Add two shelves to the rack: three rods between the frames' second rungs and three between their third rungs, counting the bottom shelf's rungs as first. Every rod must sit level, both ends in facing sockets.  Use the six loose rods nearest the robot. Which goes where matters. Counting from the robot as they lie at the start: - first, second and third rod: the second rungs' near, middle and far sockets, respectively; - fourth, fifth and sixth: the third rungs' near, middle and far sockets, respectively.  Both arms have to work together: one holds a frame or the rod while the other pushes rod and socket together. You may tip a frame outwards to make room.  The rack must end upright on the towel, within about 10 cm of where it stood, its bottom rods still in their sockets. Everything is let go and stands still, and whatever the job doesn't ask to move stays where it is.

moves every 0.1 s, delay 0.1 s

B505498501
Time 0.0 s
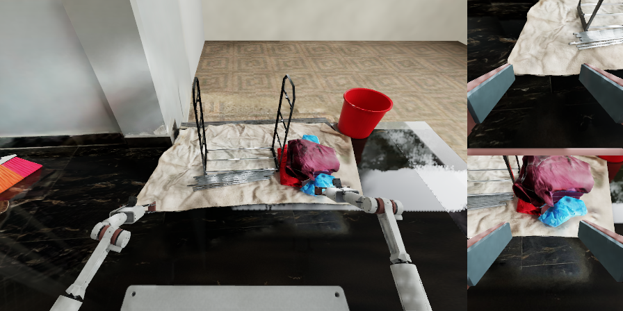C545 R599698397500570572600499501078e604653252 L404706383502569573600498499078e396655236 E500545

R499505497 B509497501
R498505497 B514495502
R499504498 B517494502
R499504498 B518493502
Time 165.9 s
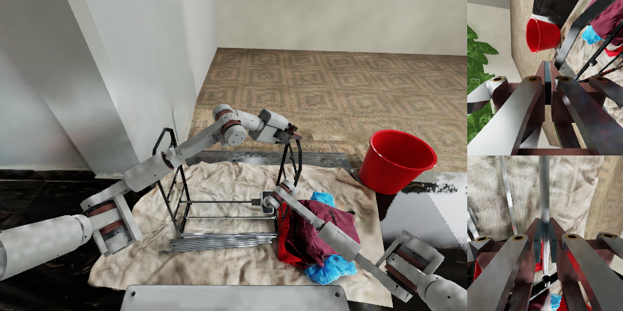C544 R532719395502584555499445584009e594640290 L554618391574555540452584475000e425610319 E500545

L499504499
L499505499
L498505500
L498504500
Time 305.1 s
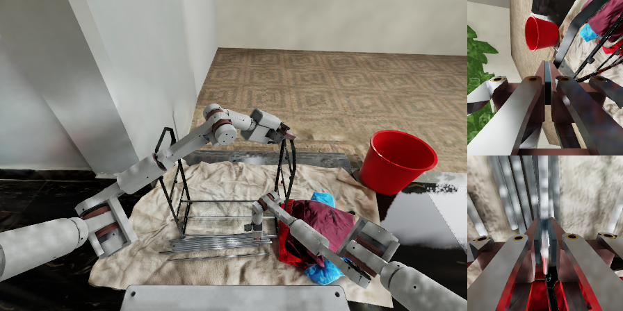C544 R527751368508599514501486599009e569633295 L548618392573555540451584474000e421612318 E500545

R499497501 L499504499
R499498501 L499505499
L498505500
L499505499
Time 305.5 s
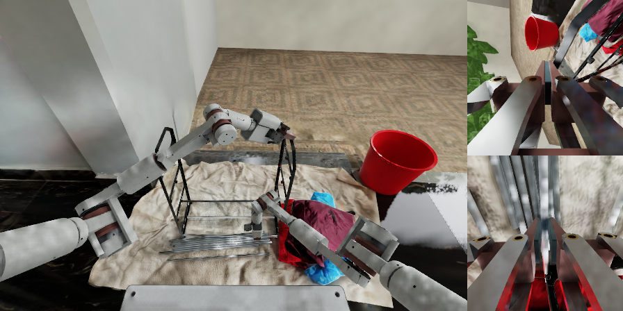C544 R526751368508599514501486599009e569632296 L548618392573555540452584474000e421612318 E500545

L499505499
L499505499
L499505499
L499505499
L499505499
L499504499
L499504499
L499505500
L499505500
L499505499
R500500501500499499500 L499505499
R500500502 L499505499
R499499502 L499505499
R499499502 L499504499
L499504499
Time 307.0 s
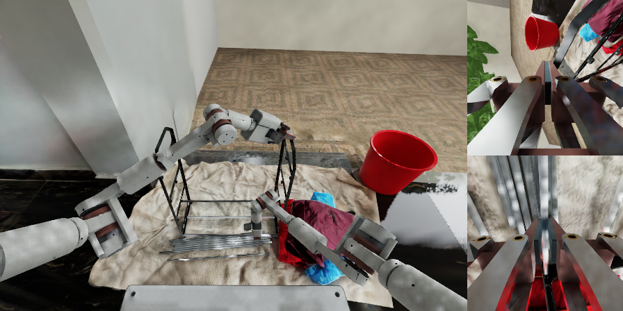C544 R526750369509599514500486599009e568632296 L548618392573555540452584474000e421612318 E500545

L499505499
L499505499
L499505500
L499505500
L499505499
L499504499
L499504499
L499505499
L499505499
L499505499
L499505500
L499505499
R501501500 L499505499
R502501499 L498505499
R502501499 L499504499
R503501499 L499504499
R503501498 L499505499
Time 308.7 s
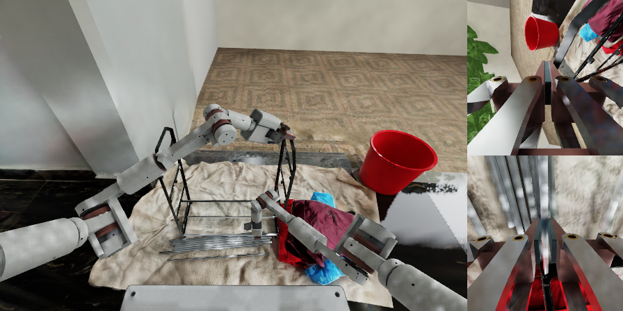C544 R527750370509599514500486599009e568632296 L548618392573555540452584474000e421612318 E500545

R502501498 L499505500
R502501499 L499505500
L499505499
L499505499
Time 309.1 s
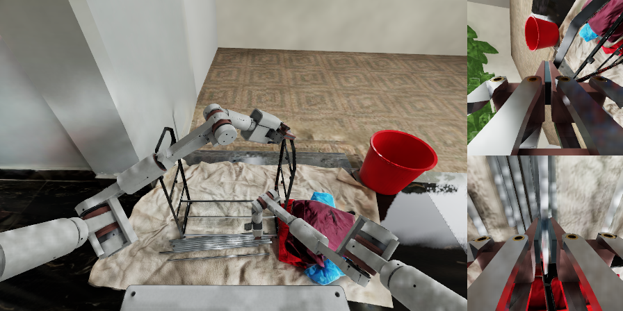C544 R527750369509599515500485599009e570632296 L548618392573555540452584474000e421612318 E500545

L499505499
L499504499
L499504499
L499505499
L499505500
L499505499
L498505499
L499504499
L499505499
L499505500
R501500500 L499505500
R502500500 L499505499
R502501499 L499504499
R502500499 L499505499
L498505499
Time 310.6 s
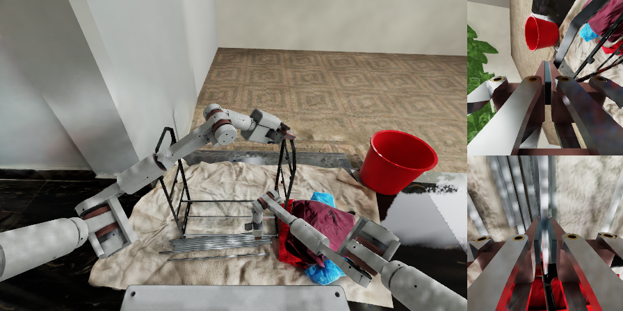C544 R527750369508599515500485599009e570633296 L548618392573555540452584474000e421612318 E500545

L498505500
L499505500
L499504499
L499504499
L499505499
L499505499
L499505500
L499505500
L499505499
L499505499
L499505499
L499504499
R501500501 L499504499
R502501500 L499505499
L499505500
L499505500
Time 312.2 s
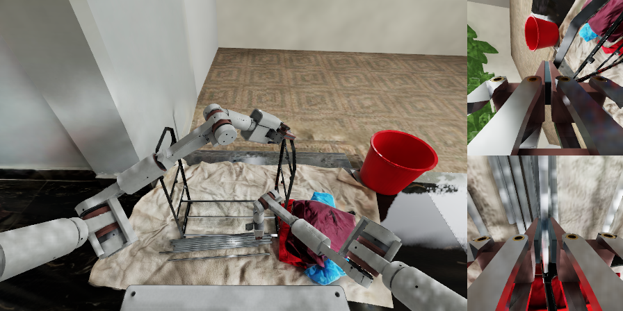C544 R528750369509599515500485599009e571633295 L548618392573555540451584474000e421612318 E500545

L498505499
L498504499
L499505500
L499505499
L499505499
L499505499
L499504499
L499505500
L499505499
L499504499
L499504500
R500500501500499500514 L499505500
R500500500500499500510 L499505499
R500500500500500500506 L499505499
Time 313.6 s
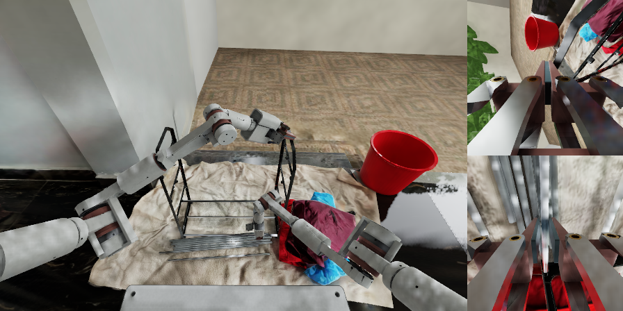C544 R529751369509599514499486599019e571633295 L548618392573555540451584474000e421612318 E500545

L499504499
L499505500
L499505500
R499498500 L499504499
R499496500 L499505499
R499492499 L499505499
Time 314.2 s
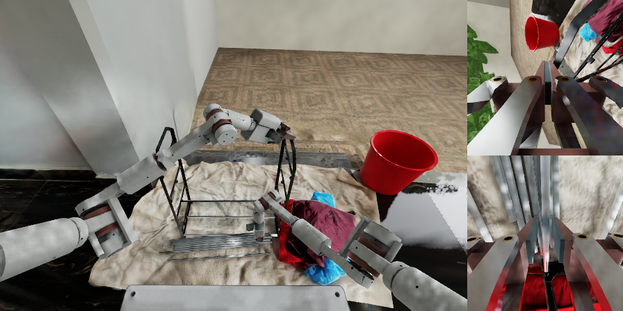C544 R529750369509599514499486599019e572634295 L548618392573555540452584474000e421612318 E500545

R500488498 L499504499
R500487498 L498505499
R500491499 L499505499
R500491500502500501510 L499505500
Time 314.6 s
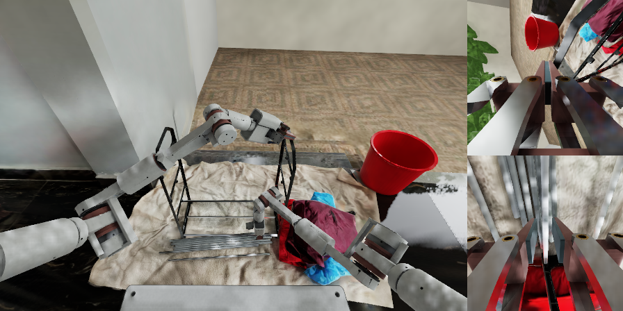C544 R528745368509599514499486599019e577635294 L548618392573555540452584474000e421612318 E500545

R499488499504500501510 L499505499
R501487498505500501507 L499505499
R500487499505500501500 L499505499
R501488498504501501500 L499504500
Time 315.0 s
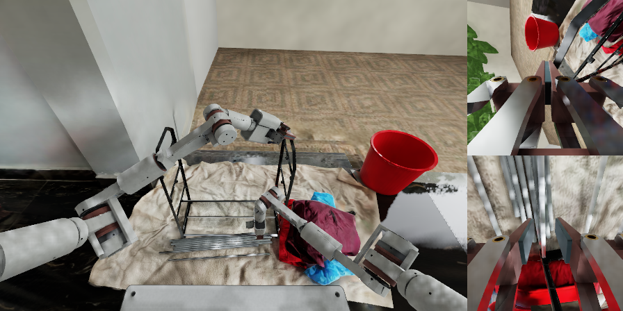C544 R528739368507597521500479598027e582638292 L548618392573555540452584474000e421612318 E500545

R500490499503500501500 L499504500
R501490499504500500500 L499505499
R500487499506500501500 L499505499
R500487499506500501500 L499505499
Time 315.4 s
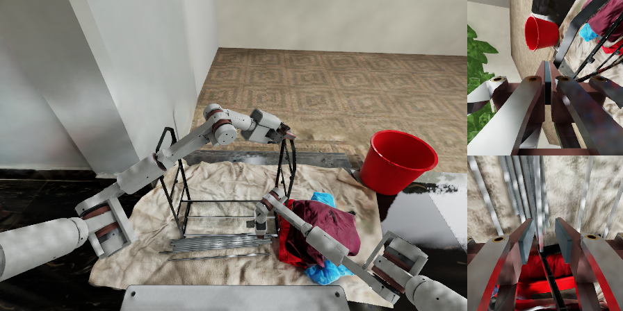C544 R527734368506596528500472596027e587641288 L548618392573555540452584474000e421612318 E500545

R501487499506500501500e509508487 L499505499
R500487500506500501500e509508487 L498505500
R500487499505500501500 L498505500
R500492499503500501500 L499505499
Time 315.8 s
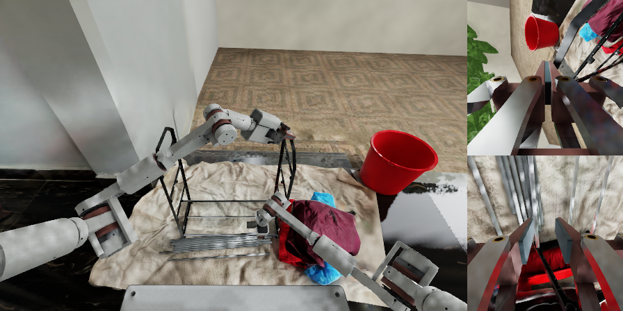C544 R527728367505593536501464593027e592643284 L548618392573555540452584474000e421612318 E500545

R501493502503500501500 L499504499
R502489505505500501500 L499504499
R502488506505500501500 L499505499
R502488506505500500500 L499505499
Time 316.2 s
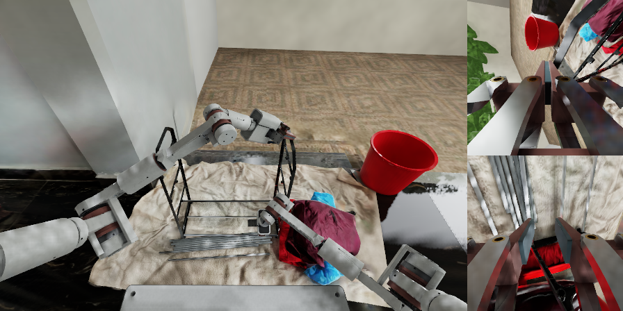C544 R528724369504591541502459591027e595644283 L548618392573555540451584474000e421612318 E500545

R501487507505500500500 L499505499
R501489506504500501500 L499505499
R502490507504500501500 L499505499
R502490509504500500500 L499504500
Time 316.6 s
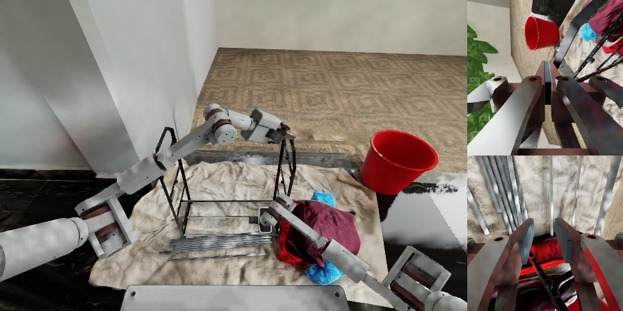C544 R529719372503588547502453588027e597645282 L548618392573555540452584474000e421612318 E500545

R502490510504499500500 L499504500
R502490510504499501500 L499505499
R503490510503500500500 L499505499
R502490510503500500500 L499505499
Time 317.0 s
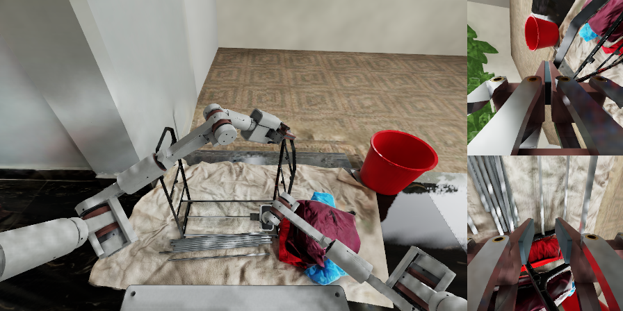C544 R529715375502585552501448585027e599644282 L548618392573555540451584474000e421612318 E500545

R501492509503500501500 L499505499
R502492508503500500500 L499505499
R503491509504500500500 L499504500
R502490510504499501500 L499505500
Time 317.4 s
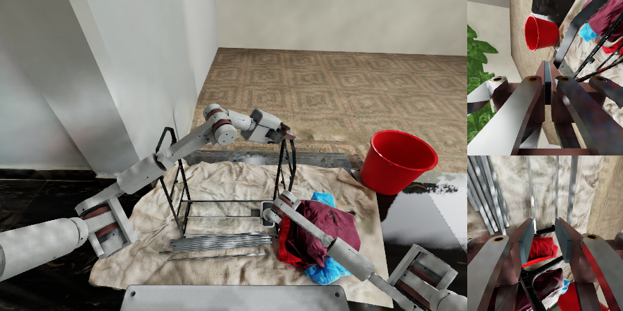C544 R530711379502583556502444583027e600644283 L548618392573555540451584474000e421612318 E500545

R503490510503499500500 L499505499
R503490510504500500500e500501499 L498504499
R502490510504500500500e501501498 L499505499
R501493507502500500500 L499505500
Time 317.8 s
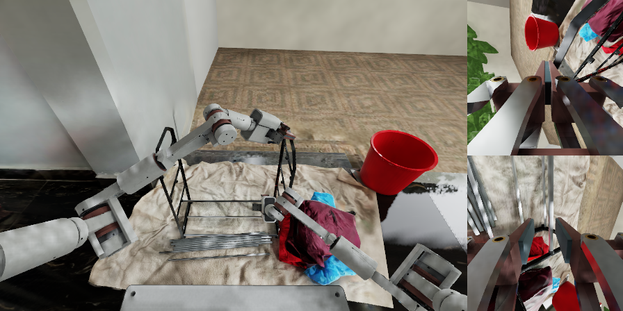C544 R531707384501579561502439579027e601644283 L548618392573555540451584474000e421612318 E500545

R500496504 L499505499
L499505499
L499505499
L499505499
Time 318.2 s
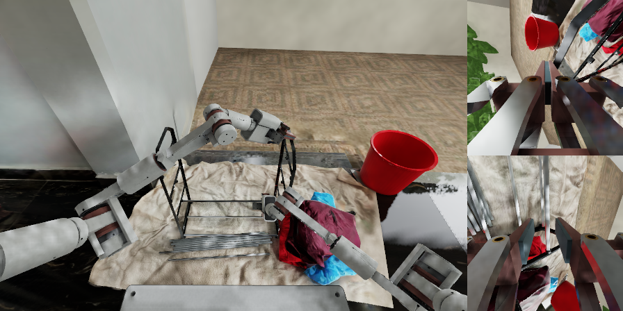C544 R531706384501579561501439579027e601644284 L548618392573555540451584474000e421612318 E500545

L499504499
L499504500
L499505500
L499505499
L499505499
L499505499
L499505499
L499505499
L499504499
R500504504501500500493 L499505499
R500508507500500500493 L499505499
R500506504500500500495 L499505499
R499504504 L499505500
R500507505 L499505500
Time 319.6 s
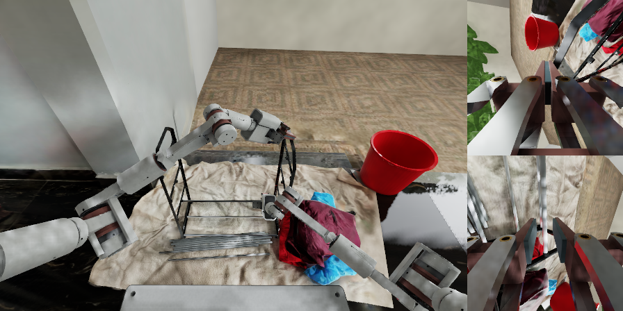C544 R531708387501578562501438578021e601643284 L548618392573555540452584474000e421612318 E500545

R500506505 L498505499
R500505505 L498505499
R500505505 L499504499
R500506504 L499505499
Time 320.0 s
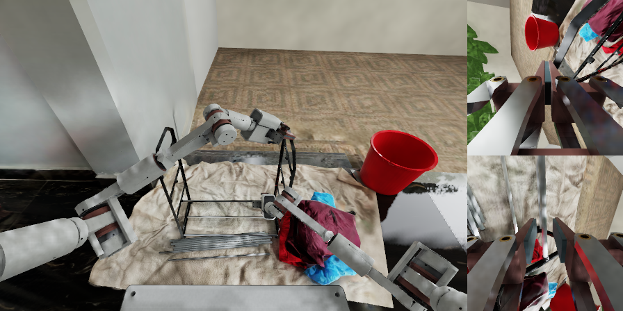C544 R531710389501578562501438578021e600643285 L548618392573555540452584474000e421612318 E500545

R499504503 L499505500
R499503503 L499505499
R500504503 L499505499
R500505503 L499504499
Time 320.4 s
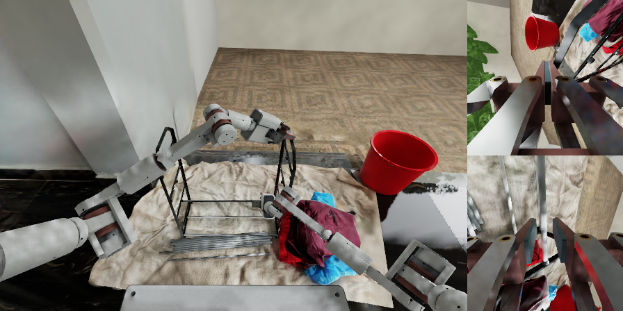C544 R531712390501578562501438578021e599643285 L548618392573555540452584474000e421612318 E500545

R500504503 L499504499
R500503502 L499505499
R500503502 L499505499
R500502502 L499505500
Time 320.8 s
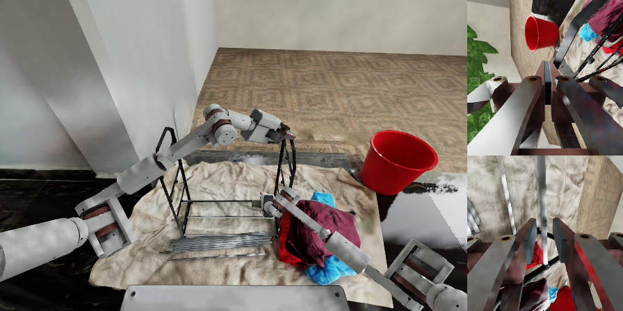C544 R531713392501578562501438578021e598642286 L548618392573555540451584474000e421612318 E500545

R500503502 L499504500
R500503502 L499504499
R500503502 L499505499
R500503502 L499505499
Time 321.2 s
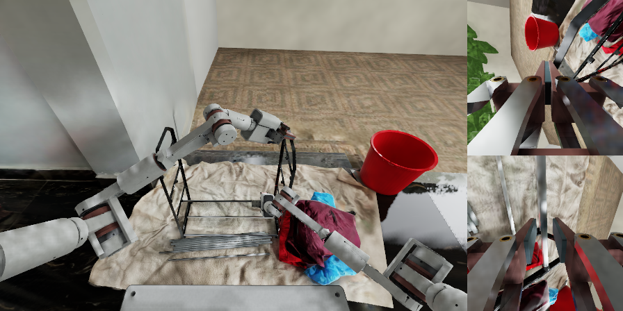C544 R531714392501578562502438578021e598642286 L548618392573555540451584474000e421612318 E500545

R500504502 L499505499
R500504502 L499505499
R500503502 L499504500
R500502502 L499505500
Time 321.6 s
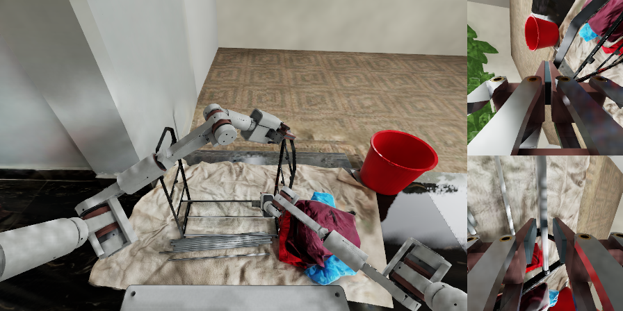C544 R531716393501578562502438578021e597642287 L548618392573555540451584474000e421612318 E500545

L499505499
L499505499
L499505499
L499505499
L499504499
L499505499
L499505499
L499505499
L499504500
L498505500
L499505499
L499505499
L499505499
R500501499500499500500 L499505499
R500502498500498499500 L499505500
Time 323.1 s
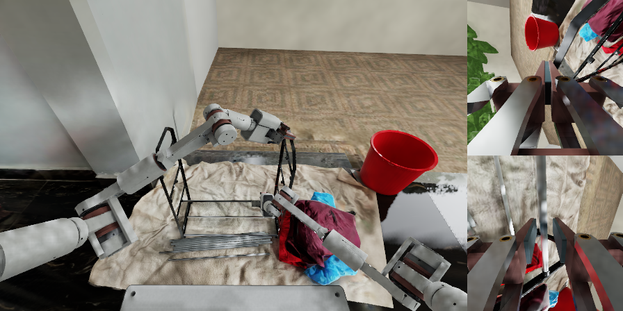C544 R531716394501578562501438578021e597642287 L548618392573555540452584474000e421612318 E500545

R501502499500499499495 L499505500
R500501500500500500495 L499504499
R500500500500500500495 L499504499
R500500500500499500495 L499505499
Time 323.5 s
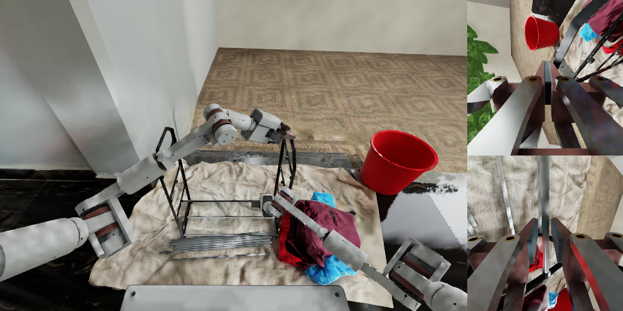C544 R531716393501578562500438578016e597642287 L548618392573555540452584474000e421612318 E500545

R501500500500500500495 L499505499
R501500500500500500495 L499505499
R499500500500500500495 L499505499
R500501499500500500495 L498505500
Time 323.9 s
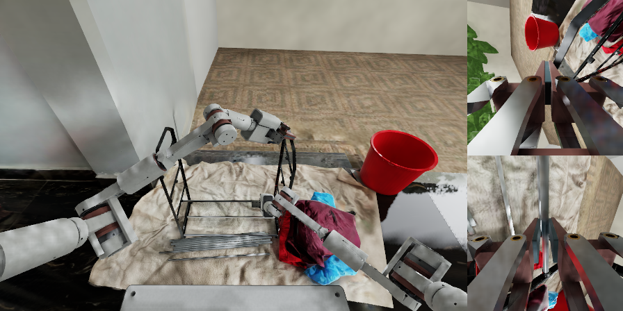C544 R531716394501578562500438578009e597642287 L548618392573555540452584474000e421612318 E500545

R500501500500500500495 L499504499
R500500500500500500495 L499504499
R500500500500500500495 L499505500
R500500500500500500509 L499505499
L499505499
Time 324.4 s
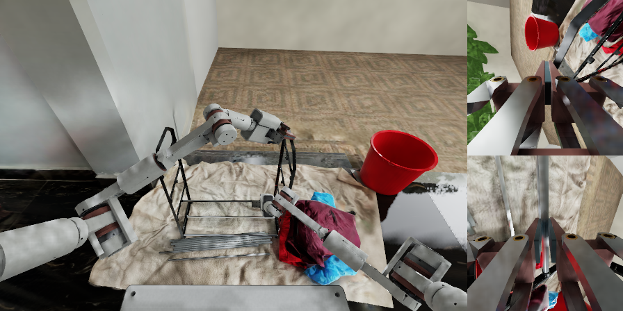C544 R531716394501578562500438578008e597642287 L548618392573555540452584474000e421612318 E500545

L499505499
L499505499
L499505500
L498505500
L499505499
L499504499
L499505499
L499505499
L499505499
L499505500
L498504500
R502500500 L499505499499500501508
R503501499 L499505499
R502501499 L500505499
R502501499 L502505499
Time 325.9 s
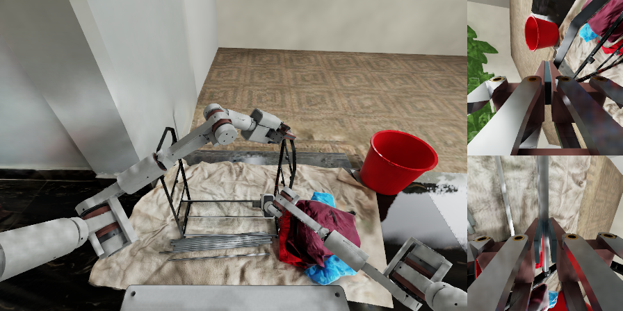C544 R532716393501578562500438578009e598642287 L548618392573555540451584474000e421612318 E500545

L503504499
L501504499
L501505499
L502505500
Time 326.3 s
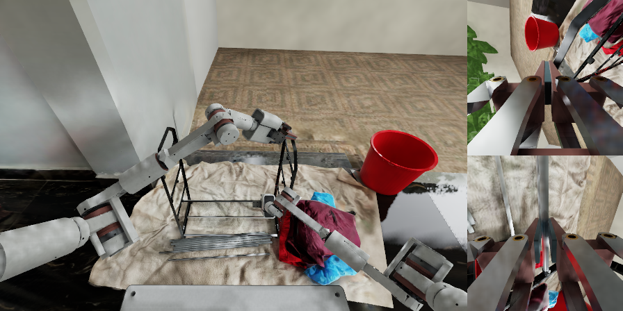C544 R532716393501578562500438578009e598642287 L549618392573555540452583474000e422611318 E500545

L503504499
L502505499
L502505499
Re497502496 L502504499
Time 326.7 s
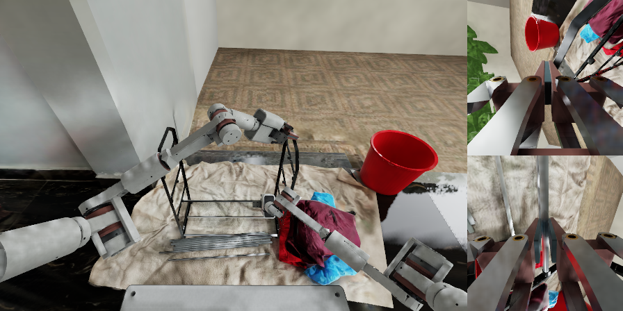C544 R532716393501578562500438578009e598642286 L551618392573555540452583474000e423611318 E500545

Re497502496 L502505499
L501505500
L500505499
L499505499
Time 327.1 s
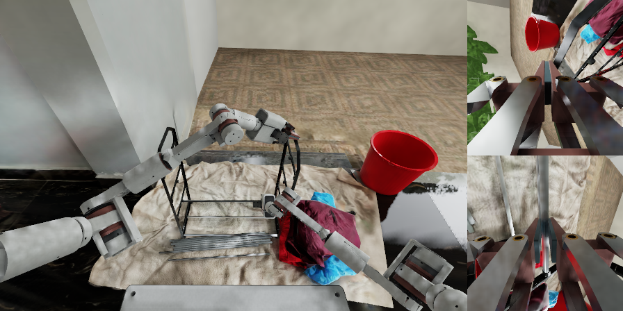C544 R533716393501578562500438578009e598643286 L552618392573555540452584474000e424611318 E500545

L499504500
L499505499
L499505499
L499505499
L499505499
L499504499
L499505500
L499505500
L499505499
L499505499
L499505499
R500500500500500500516 L499505499500501501490
R500500500500500500516 L499504500
R500500500500500500511 L498505500
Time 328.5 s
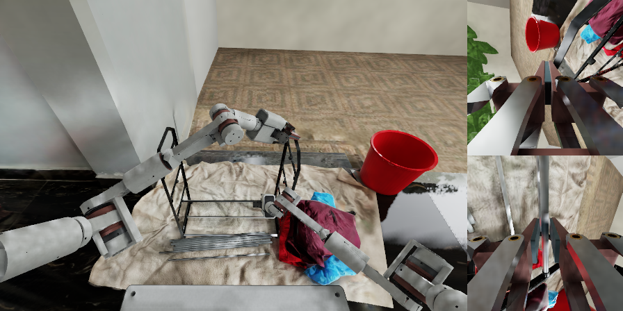C544 R532716393501578562500438578022e598643286 L552618392574555539451584474000e424611318 E500545

L498505499
L498505499
L499505500
L499505500
L499505499
R500499499 L499505499
R501494495 L499504500
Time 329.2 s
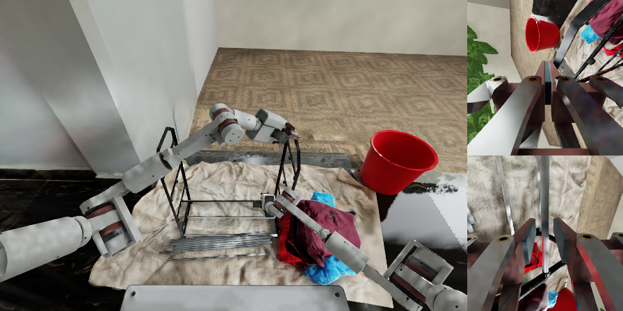C544 R532716393501578562500438578023e598643285 L552618392574555539451584474000e424611318 E500545

R500490492 L499504500
R500490491 L499505499
R500492494 L499505499
R500492494500500500477 L500502500
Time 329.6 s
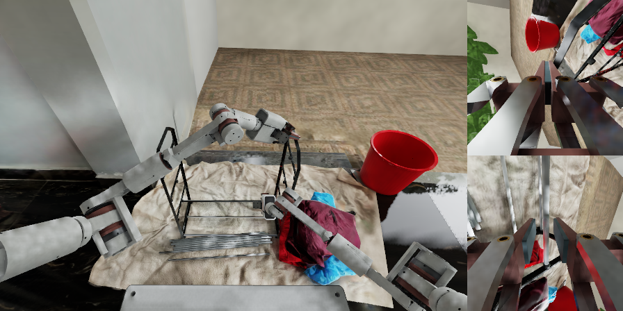C544 R532712390500578562499438578023e600643284 L552618392574555539451584474000e424610318 E500545

R500490492500500500477 L501499501
R500489491500500500488 L501498501
R501489491 L501498501
R501491493 L501498501
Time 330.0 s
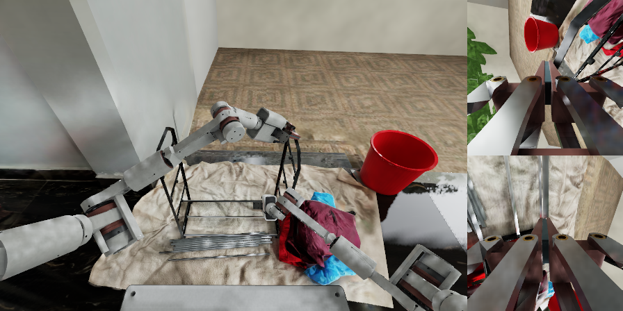C544 R532708386501578562499438578000e601644283 L552618392573556539450583474000e425609319 E500545

R500496497 L501494501
L501490500
L501489500
L501490501
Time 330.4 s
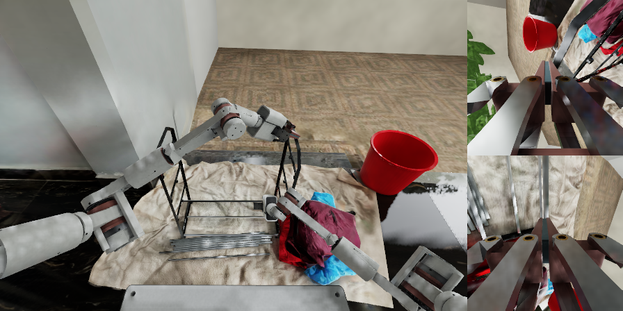C544 R532707386500578562499438578000e602644282 L552616392572558539449582474000e425608320 E500545

L500491501
L500494500e497493505
L498496499e494495505
L495497499
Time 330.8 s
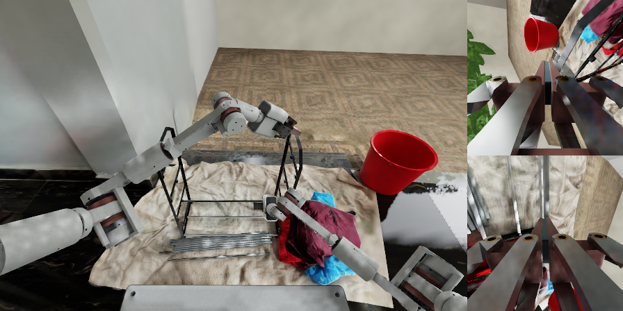C544 R532707385501578562499438578000e602644282 L552613392572558539449582474000e425606321 E500545

L495496499
L495497499
L496497499
L496497499
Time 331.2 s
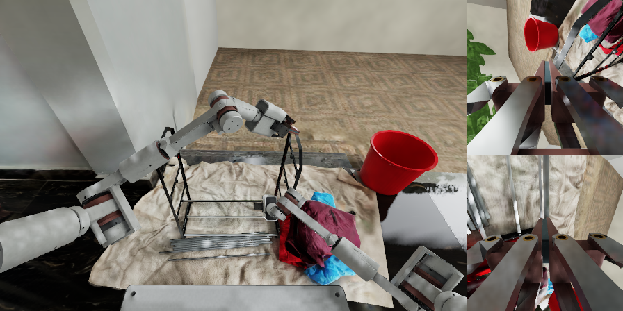C544 R532707385501578562499438578000e602644282 L550612391572558539449582474000e423605322 E500545

L497498499
L497498499
L497498499
L497498500
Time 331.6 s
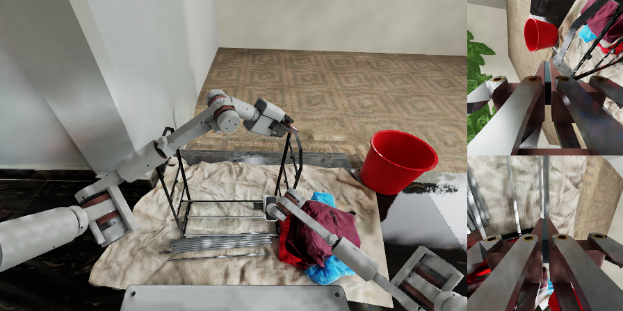C544 R532707385501578562499438578000e602644282 L549611391572558539449582474000e422605322 E500545

L497498500
L497498499
L497498499
L497498499
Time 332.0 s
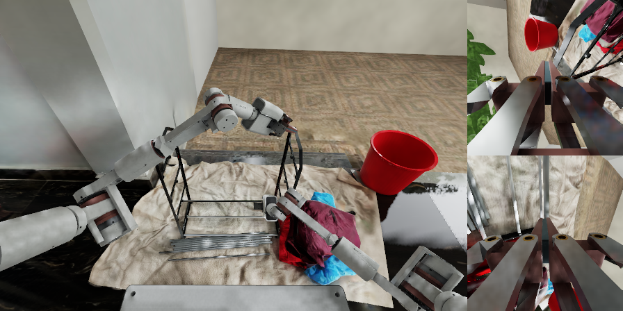C544 R532707385501578562499438578000e602644282 L548610390572558539449582474000e421605322 E500545

L497498499
L497498499
L498498500
hold
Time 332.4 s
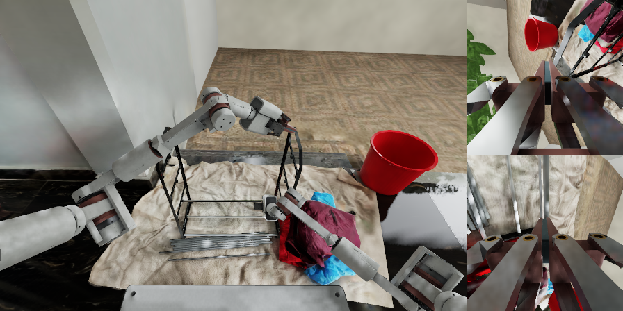C544 R532707385501578562499438578000e602644282 L546609390572558539449582474000e420605322 E500545

hold
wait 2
L494507500499500501500e496503499
L479524498496500502500e483510497
L460546495493501503500e465518492
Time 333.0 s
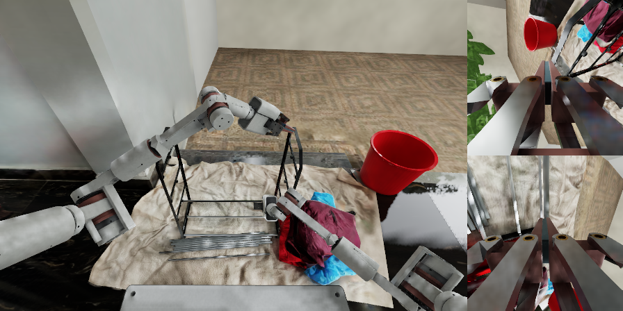C544 R532707385501578562499438578000e602644282 L543613390572559537448580471000e415607321 E500545

L440567489490503505500e448525486
L423580479487503506500e434527479
L411585466485504506500e424526471
L404585452484505506500e418522463
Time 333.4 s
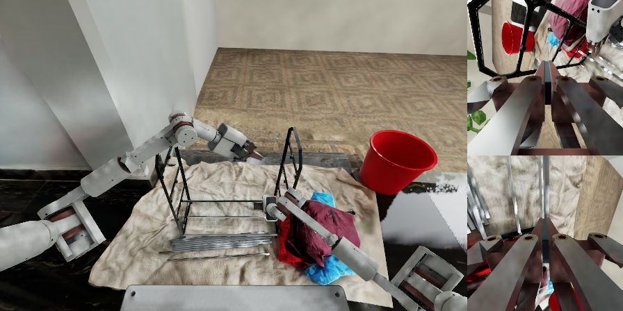C544 R532707385501578562499438578000e602644282 L513644380568570521440570461000e391616313 E500545

L400578440483505505500e415514456
L400567428483506505500e415504451
L404554421484507504500e420494449
L412539418484507503500e427485450
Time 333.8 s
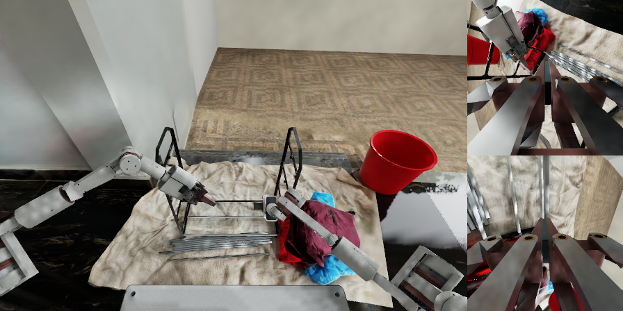C544 R532707385501578562499438578000e602644282 L472672350565576496432555452000e358618295 E500545

L422526420485506503500e437478454
L435515427487506502500e448474461
L449507438489505501500e459474468
L464502454492503501500e471479477
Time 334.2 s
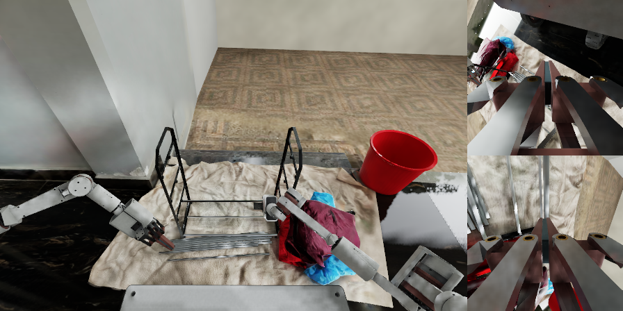C544 R532707386501578562499438578000e602644282 L445679319562575475426544449000e336611279 E500545

L479500473496502501500e484487487
L492500490e494495495
L498500498
hold
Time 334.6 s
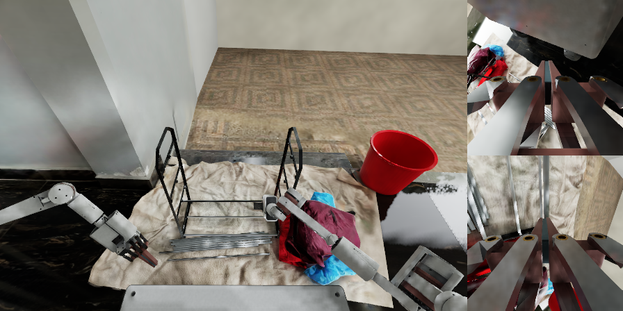C544 R532707386501578562499438578000e602644282 L439679313561574471425541448000e330606274 E500545

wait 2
L501502504500499500500e502502501
L501508516500496500500e505506502
L501516531500492500500e509511503
L500523545501488500500e513515505
